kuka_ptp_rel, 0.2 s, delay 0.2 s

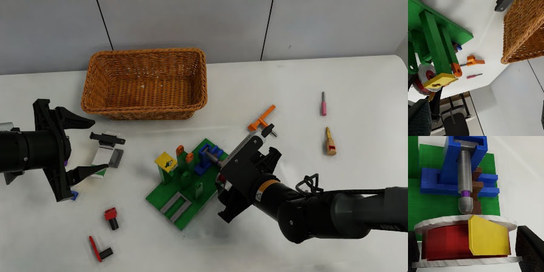R joints 52 96 -27 39 -27 -45, 276 -67 71, 66 34 -67, 66 -69 29, 68. L joints 7 77 -42 -56 51 -60, 291 185 194, 40 -62 -67, 92 25 31, 76. Camera -1 15 684, 52 -4 -85, -9 -100 0

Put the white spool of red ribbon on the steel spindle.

R: PTP_REL {A1 0.01, A2 -0.02, A3 -0.13, A4 0.20, A5 0.10, A6 -0.22}
R: GRIP(27.7)
L: GRIP(75.4)
